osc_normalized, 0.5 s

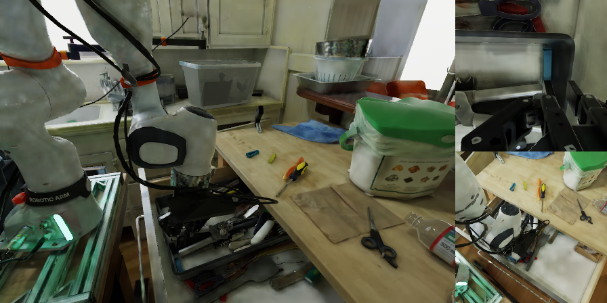R 274 -116 -90, -18 -4 -98, -97 -18 19, 21. Camera 272 -544 379, 25 86 -45, 96 -27 2

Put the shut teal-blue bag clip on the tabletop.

[-0.035, -0.004, -0.198, 0.004, -0.001, -0.002, 0.53]
